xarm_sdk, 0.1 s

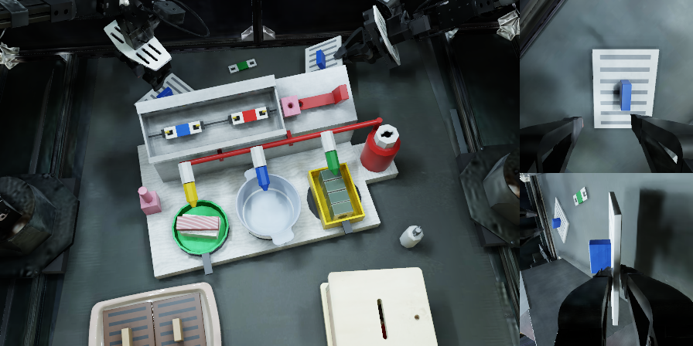R 321 -170 70, 7 85 -52, -6 -52 -85, 6. L 294 239 66, 1 -2 -100, -71 -70 1, 48. Camera -283 18 805, 42 0 -91, -5 -100 -2
right.set_servo_cartesian([320.6, -169.5, 69.5, -121.3, 0.9, -5.3])
right.set_gripper_position(80)
left.set_servo_cartesian([294.2, 239.0, 66.0, 179.7, -1.0, -45.3])
left.set_gripper_position(652)

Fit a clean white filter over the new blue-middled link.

right.set_servo_cartesian([319.7, -173.2, 61.2, -121.8, 0.5, -5.1])
right.set_gripper_position(0)
left.set_servo_cartesian([289.7, 233.9, 66.0, 179.6, -1.0, -45.1])
left.set_gripper_position(656)
